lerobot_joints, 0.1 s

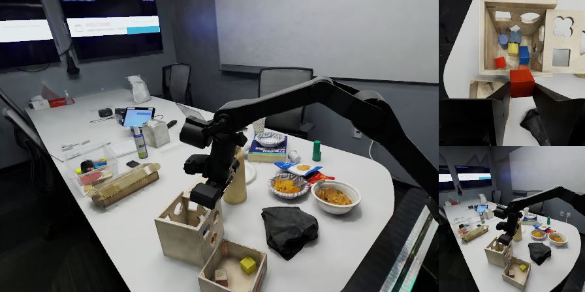R joints 28 133 114 -55 0 0, 457 239 186, 25 13 -96, 46 -89 0, 25. Camera 34 534 575, 71 -56 -42, -65 -75 -10
{"j1.pos": 27.7, "j2.pos": 132.6, "j3.pos": 114.1, "j4.pos": -55.3, "j5.pos": 0.3, "j6.pos": 0.3, "grip.pos": 29}

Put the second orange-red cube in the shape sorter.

{"j1.pos": 27.7, "j2.pos": 133.8, "j3.pos": 115.7, "j4.pos": -55.8, "j5.pos": 0.5, "j6.pos": -0.1, "grip.pos": 14}
